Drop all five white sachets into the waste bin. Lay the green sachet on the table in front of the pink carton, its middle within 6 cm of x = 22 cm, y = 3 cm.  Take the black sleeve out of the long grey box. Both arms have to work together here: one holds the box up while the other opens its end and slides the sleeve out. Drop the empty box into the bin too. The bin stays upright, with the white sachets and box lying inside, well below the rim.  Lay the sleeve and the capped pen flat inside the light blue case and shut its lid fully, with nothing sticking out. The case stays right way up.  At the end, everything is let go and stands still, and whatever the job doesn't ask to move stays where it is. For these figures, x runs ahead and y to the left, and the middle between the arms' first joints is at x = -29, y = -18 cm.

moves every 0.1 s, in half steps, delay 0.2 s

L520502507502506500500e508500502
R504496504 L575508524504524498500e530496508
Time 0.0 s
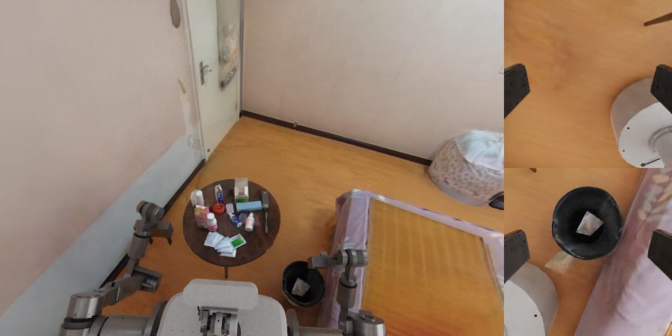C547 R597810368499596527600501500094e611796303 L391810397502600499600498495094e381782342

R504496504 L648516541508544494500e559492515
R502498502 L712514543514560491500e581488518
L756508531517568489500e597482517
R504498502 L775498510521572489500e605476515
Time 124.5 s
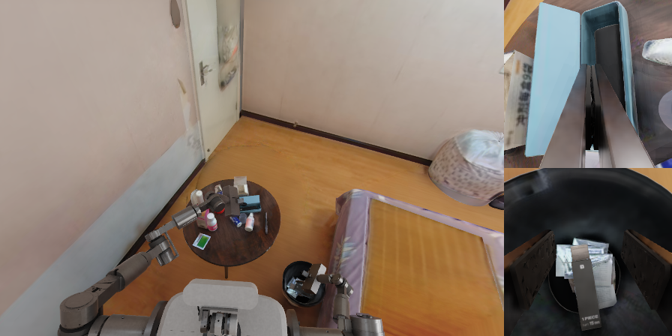C547 R588894383457585531553495585051e607801286 L501808460555574539514538408000e406746370

hold
hold
hold
hold
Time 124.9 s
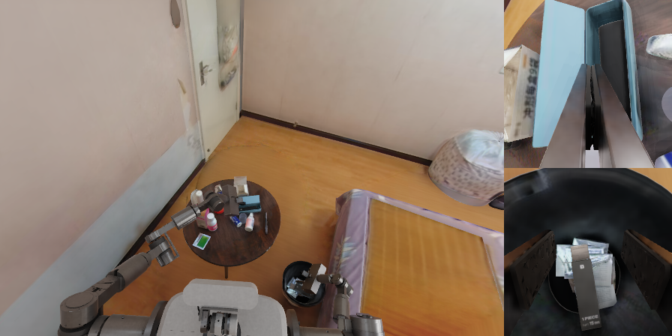C547 R588894383457585531553495585051e607801286 L499807461554574540515538409000e406748370

L500498498e500500500
L498492492e490504498
L491482482498502500500e478510499
L485474473e466516496
L476470465498500498500e454522494
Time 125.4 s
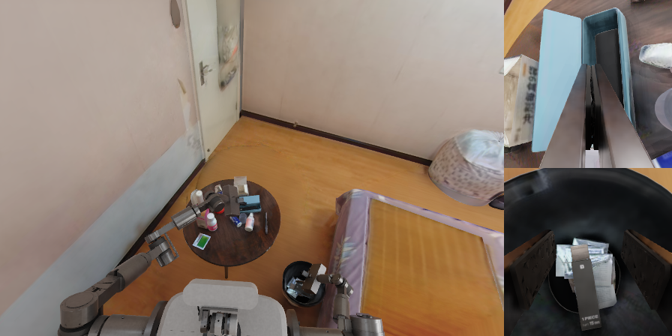C547 R588894383457585531553495585051e607801286 L500805459555574539513538408000e404749369

L472466455e446526493
L463462448e441526489
L457460442e439524487
L451462438e437522487
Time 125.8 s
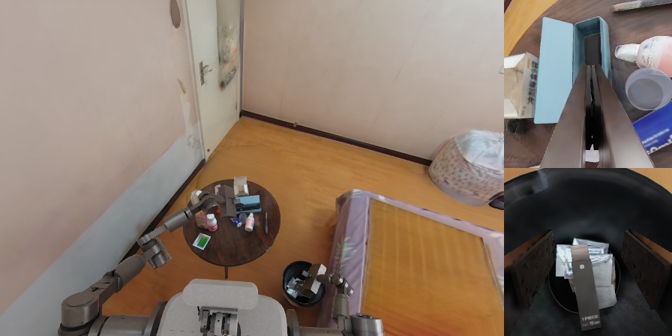C547 R588894383457585531553495585051e607801286 L495798450556574538514537408000e395753368

L449462436e439520485
L447464437e443518483
L447466437e447516483
L451470442502498502500e453512484
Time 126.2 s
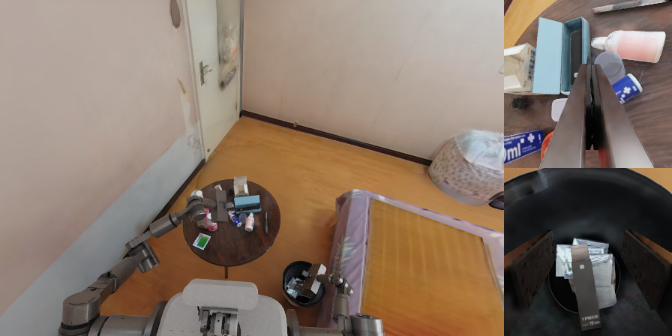C547 R588894383457585531553495585051e607801286 L485789437556574538513537408000e382758365

L460476452e461508488
L468484464e472506491
L481492479e484502495
L494496492e496500498
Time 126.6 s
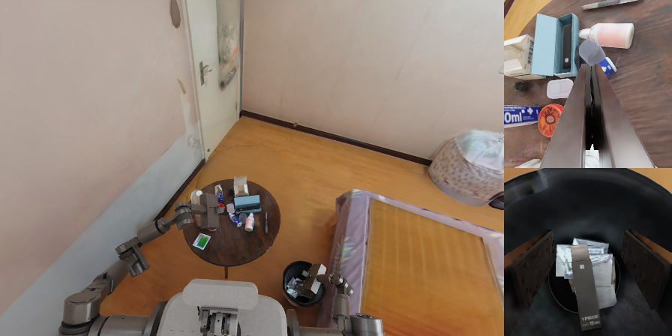C547 R588894383457585531553495585051e607801286 L476782425555574539514538408000e372760362

hold
hold
hold
hold
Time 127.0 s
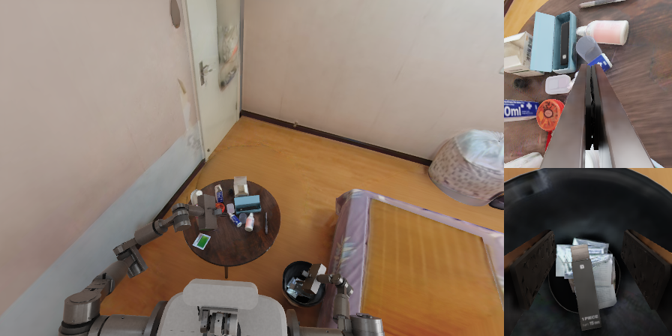C547 R588894383457585531553495585051e607801286 L474782424555574539514538408000e371760362

R496494504498500502500e498500504
R483480515e495498514
R468462532496502502500e489498523
R456444544494504504500e484496537
R447428553492504502500e476494545
R443414557492504500500e473490555
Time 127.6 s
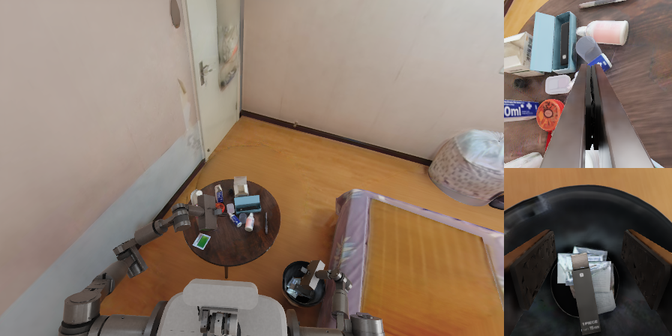C547 R584889388456585530554499584051e605801290 L474782424555574539514538408000e371761362

R443402561492508500500e471486560
R445396559490512497500e469482564
R451388557490514495500e465478568
R459384552492518492500e465476568
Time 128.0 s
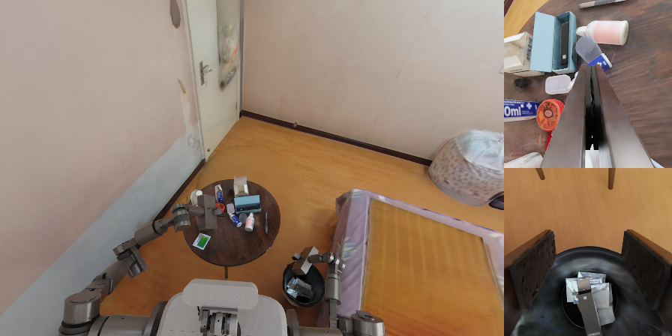C547 R572869400457587526560506580051e599798302 L474782424555574539514538408000e371761362

R466382548494522490500e465472564
R474384541494524490500e467470562
R480388535496526492500e469468560
R485396529498526492500e473470551
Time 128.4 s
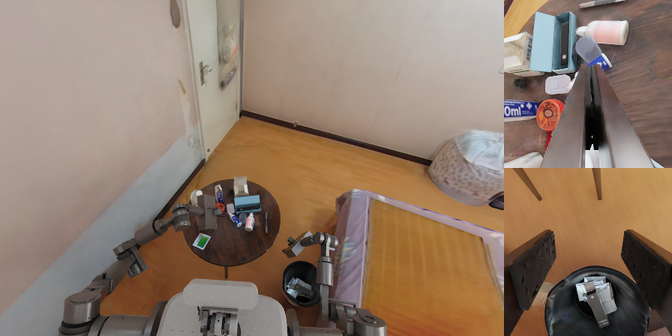C547 R564848409465590525570507571051e593794314 L474782424555574539514538408000e371761362

R489410523500524492500e474472543
R493426516502520494500e480478533
R495446510500516498500e485482525
R498468506500510498500e491488514
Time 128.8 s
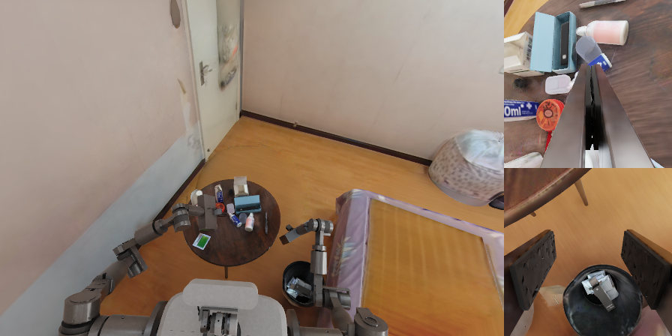C547 R561824416477593529584504554051e587788325 L474782424555574539514538408000e371761362

R500488502e496496506
hold
hold
hold
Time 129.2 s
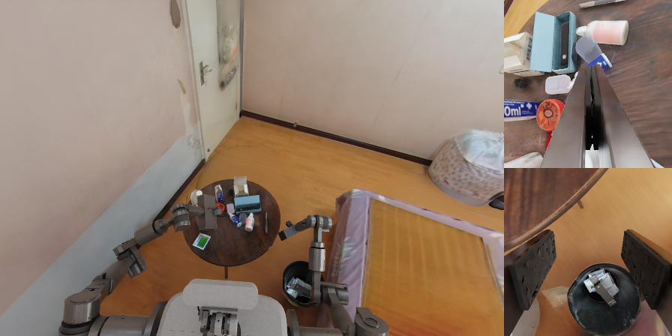C547 R561818417480593530588503548051e585785328 L474782424555574539514538408000e371761362

hold
R494500506498502502500e496496504
R483500519496508502500e487486519
R470500534492516502500e476472533
R454496546490522504500e464458548
R443492553488524503500e455446556
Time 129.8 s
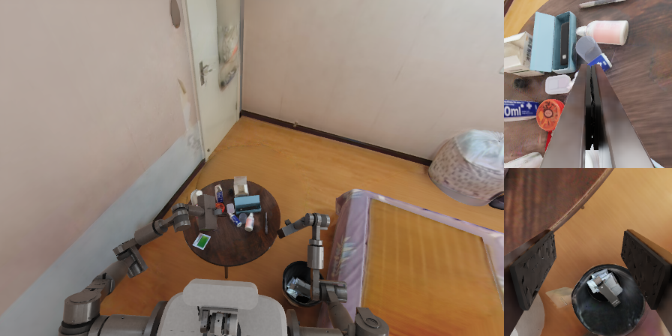C547 R559818419480594529589505545051e584784330 L474782424555574539514538408000e371761362

R437492553486526499500e449434561
R430488550486528497500e445426559
R434486541488526495500e447424553
R442482533492524492500e448426543
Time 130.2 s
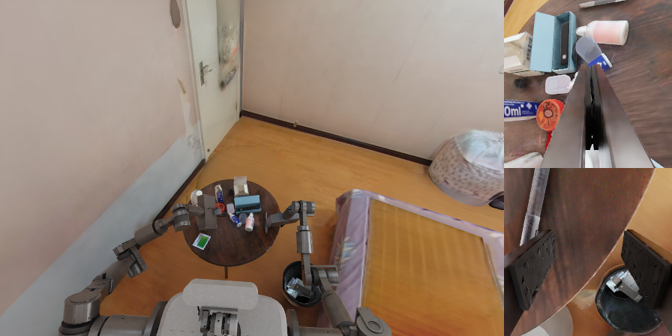C547 R546818430485596522597510523051e573771342 L474782424555574539514538408000e371761362

R449482525494522490500e452432534
R459484518496518490500e459440528
R473486511498512490500e471454519
R486490507500506494500e482474509
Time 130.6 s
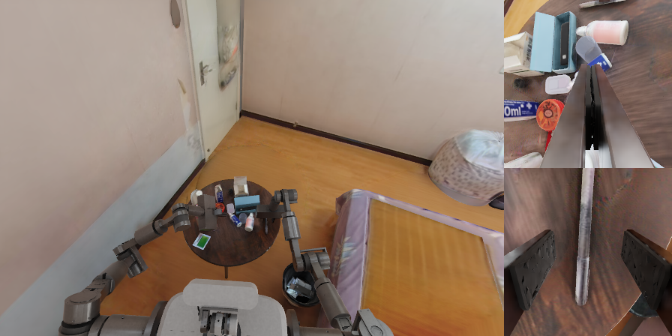C547 R535816436493598517600506506051e563757351 L474782424555574539514538408000e371761362

R494496502e492492502
hold
hold
hold
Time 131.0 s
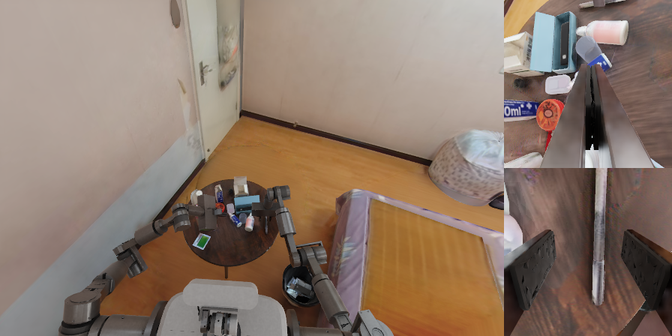C547 R531814438499599517600501500051e559751353 L474782424555574539514538408000e371761362

hold
R502512498500502500495
R506522498500502500495
R508526498500500500492
R508526498500500500492
R508524496500500500492
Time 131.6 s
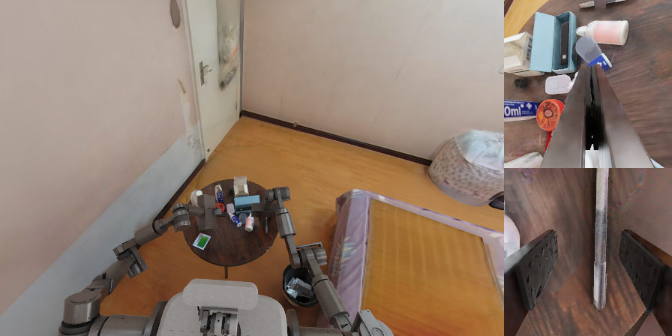C547 R531815438499599517600501499047e559752353 L474782424555574539514538408000e371761362

R506520496500500500492
R506520498498502500492
R504518498498502500492
R504510500500500500494
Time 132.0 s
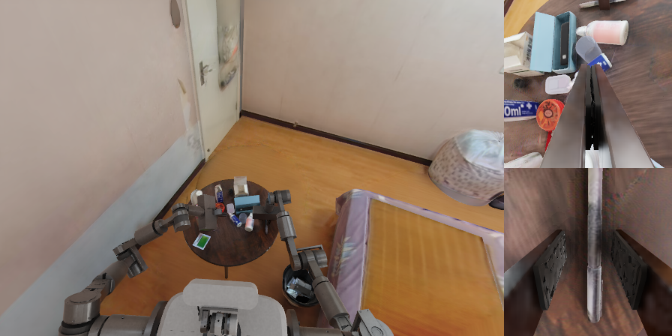C547 R533821437499599517600501499033e560755351 L474782424555574539514538408000e371761362

R502504500502500500492
R500502500500500500492
R500502500500500500492
R500500500500500500492
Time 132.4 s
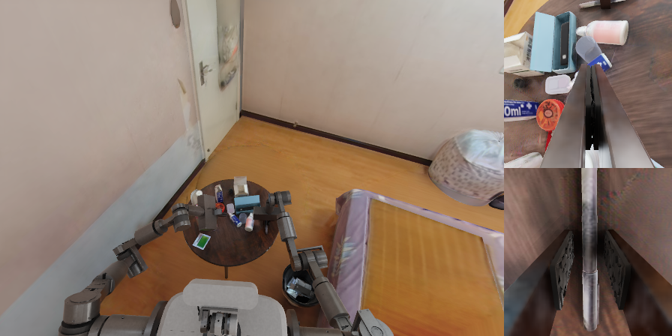C547 R534823437500599517600501498022e560756351 L474782424555574539514538408000e371761362

R498502498500500500492
R500500500500500500494
hold
hold
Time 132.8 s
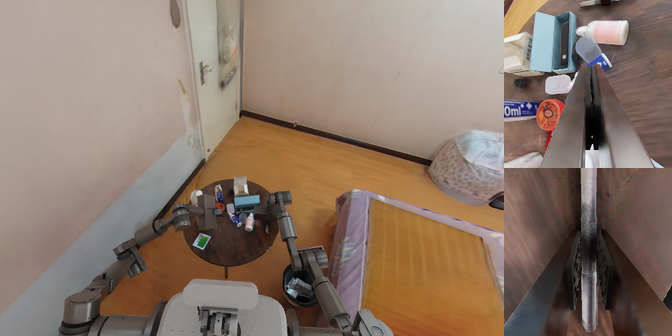C547 R534823437500599517600500497011e561756351 L474782424555574539514538408000e371761362

hold
R498490500
R498478500
R500472500
R500472500
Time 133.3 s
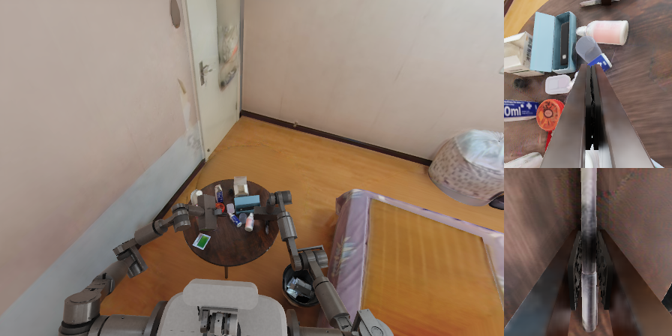C547 R534822437500599516600500498010e561755351 L474782424555574539514538408000e371761362

R500472500
R500484500
R500496500
hold
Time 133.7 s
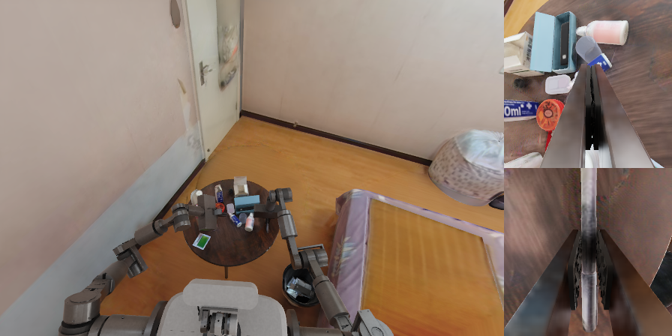C547 R534816437500599516600500497010e561754352 L474782424555574539514538408000e371761362

hold
R498498502500496500500e500498502
R490494506502486500500e500496502
R483486513506474502500e500496502
R475480517508464502500e500496502
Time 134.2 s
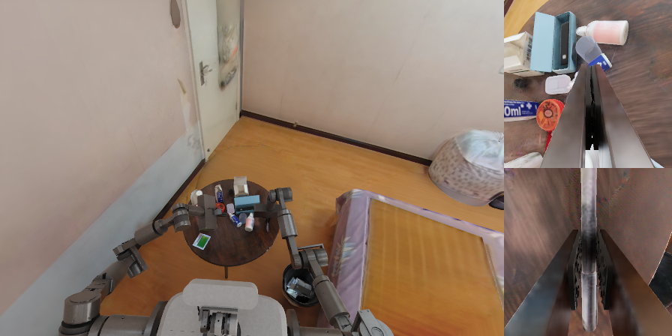C547 R534816437499599517600501501010e561754352 L474782424555574539514538408000e371761362

R471476521508458502500e500490506
R467470524510452502500e500490506
R465466526514450499500e500492504
R465466524516450499500e500494504
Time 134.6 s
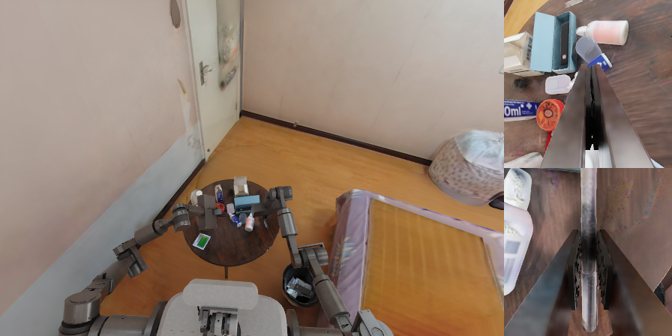C547 R529812440494598521597501526010e561753353 L474782424555574539514538408000e371761362

R467466522514452499500e500494504
R471470519514458499500e500492504
R475472517514464499500e500496504
R481480513510474500500e500494504
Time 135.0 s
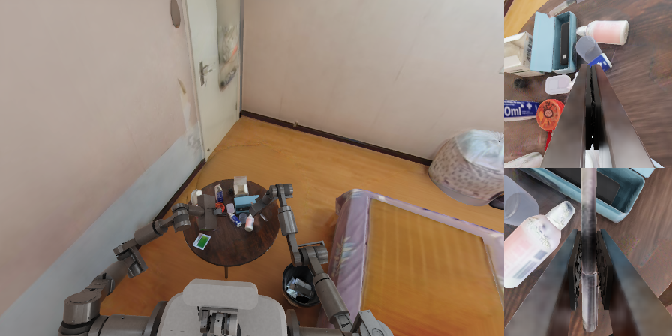C547 R522805445485595527579496561010e561751354 L474782424555574539514538408000e371761362

R488490507506486500500e500496502
R496494502e500498502
hold
hold
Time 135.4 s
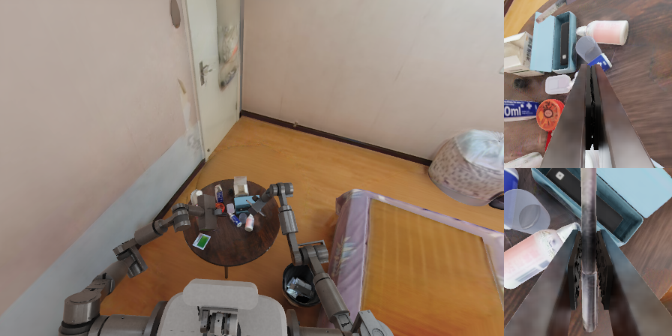C547 R517800448479593531565490575010e561750354 L474782424555574539514538408000e371761362

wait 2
R498502502500496498500e500498502
R490506506504486498500e500500500
R483510511510476498500e502508496
R477516515514468497500e504512496
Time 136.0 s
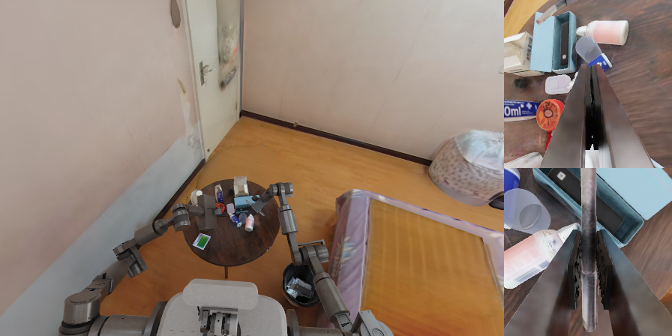C547 R517800449479593531563489577010e561750355 L474782424555574539514538408000e371761362

R473520519518462497500e506512496
R469520520520458495500e504514494
R471520519522456495500e504512494
R471520519524458495500e506514494
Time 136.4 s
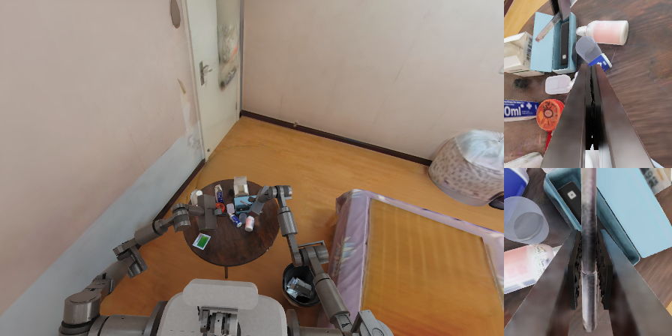C547 R511802452473590535543479588010e561751354 L474782424555574539514538408000e371761362

R475520519524462493500e506514494
R479516517522466493500e504510496
R483514515518472495500e504508496
R489512511514480495500e502506498
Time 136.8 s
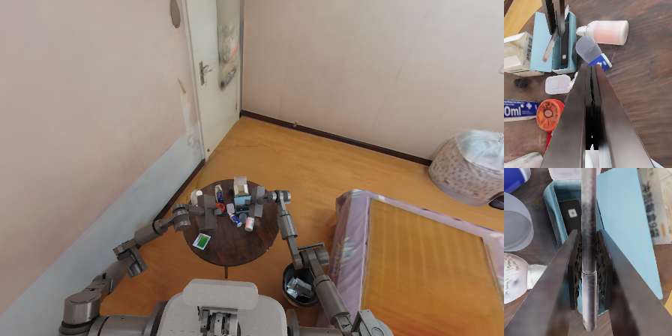C547 R504807457464584541508459591010e562754353 L474782424555574539514538408000e371761362

R494506506508490498500e502504498
R498502502e500502500
hold
hold
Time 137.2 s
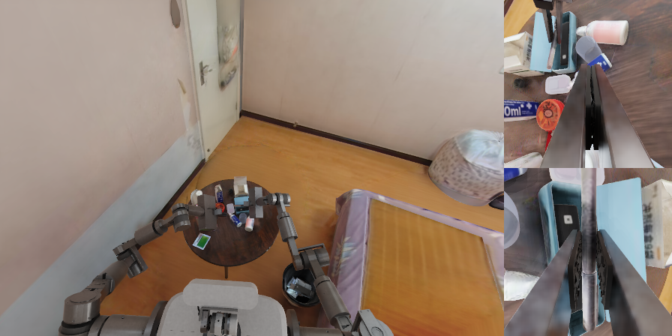C547 R502809459461581543495451587010e563756352 L474782424555574539514538408000e371761362

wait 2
R502506502
R502510504
R504508506500498500500
R504506506
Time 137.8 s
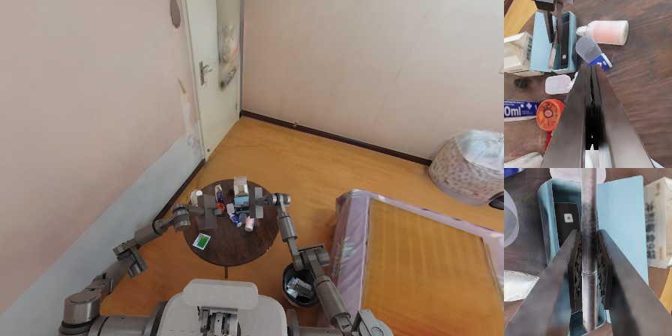C547 R502810459461581543495451587010e563756352 L474782424555574539514538408000e371761362

R504506506
R502506504500498502500
R502504504
R502504504
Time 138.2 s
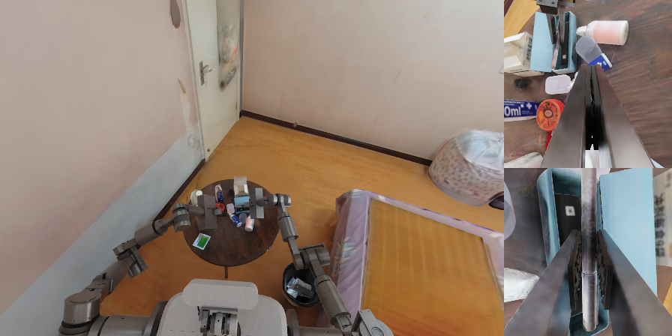C547 R503812460460581543494451587010e563755353 L474782424555574539514538408000e371761362

R502504504
R502504504
R502502504
R502502502
